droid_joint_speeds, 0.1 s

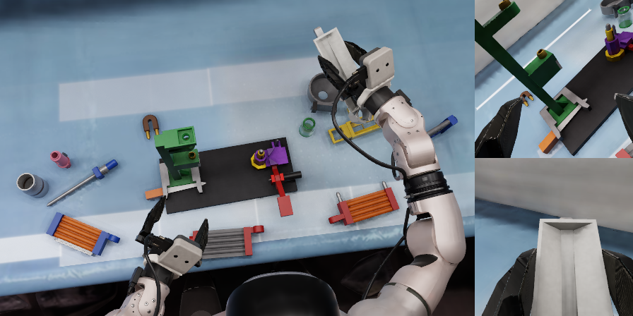R joints -56 -54 31 29 65 14 20, 467 -172 225, 88 46 -14, 46 -89 -5, 50. L joints 25 78 -16 -58 -29 13 29, 225 118 143, 87 -36 -35, -49 -77 -42, 79. Camera 86 37 952, 28 -3 -96, -10 -100 0

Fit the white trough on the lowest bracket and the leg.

[-0.22, 0.16, 0.25, 0.07, -0.25, -0.03, 0.42, 0.91, -0.05, 0.14, -0.09, 0.01, -0.08, -0.04, 0.16, 0.04]
